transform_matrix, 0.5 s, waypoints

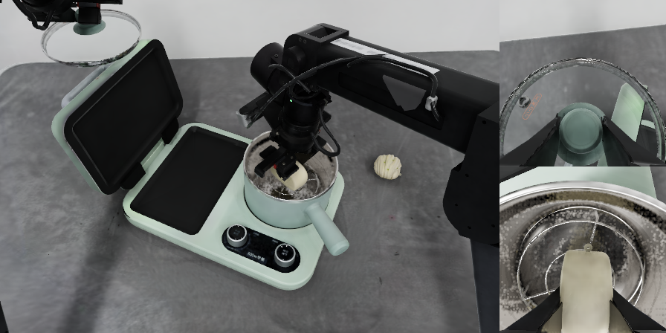R 363 -65 109, 4 4 -100, 68 -73 0, 28. L 513 251 315, 65 -7 -75, -10 -99 0, 30. Camera -40 17 629, 62 -2 -78, -3 -100 0
right matrix: 0.729 0.683 0.038 0.363 0.682 -0.730 0.041 -0.065 0.056 -0.004 -0.998 0.109; gripper: 0.028
left matrix: 0.750 -0.102 0.654 0.513 -0.078 -0.995 -0.066 0.251 0.657 -0.002 -0.754 0.315; gripper: 0.030

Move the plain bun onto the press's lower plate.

right matrix: 0.728 0.683 0.058 0.362 0.681 -0.730 0.058 -0.066 0.082 -0.003 -0.997 0.133; gripper: 0.026
left matrix: 0.750 -0.102 0.653 0.513 -0.079 -0.995 -0.065 0.251 0.657 -0.003 -0.754 0.315; gripper: 0.018
